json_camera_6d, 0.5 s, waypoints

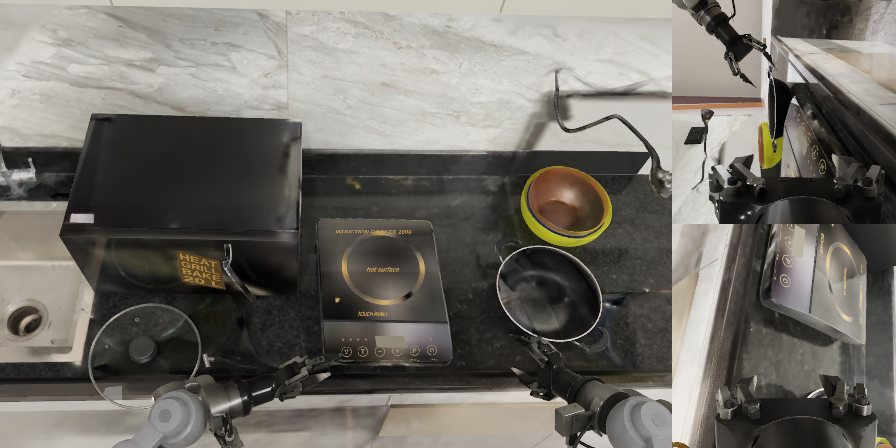R 347 251 1221, -40 -21 89, -11 -95 -28, 71. L -7 267 1186, 89 -21 41, -23 58 78, 87. Camera 1250, 5 -53 -85
{"right": {"position": [0.347, 0.251, 1.221], "rotation": [-0.910, 0.211, -0.357, -0.112, -0.954, -0.279], "gripper": 0.071}, "left": {"position": [-0.007, 0.267, 1.186], "rotation": [0.405, 0.787, -0.466, -0.225, 0.580, 0.783], "gripper": 0.087}}

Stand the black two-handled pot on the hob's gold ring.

{"right": {"position": [0.392, 0.239, 1.231], "rotation": [-0.983, 0.011, -0.181, -0.002, -0.999, -0.050], "gripper": 0.064}, "left": {"position": [-0.007, 0.267, 1.186], "rotation": [0.406, 0.786, -0.466, -0.226, 0.580, 0.783], "gripper": 0.088}}
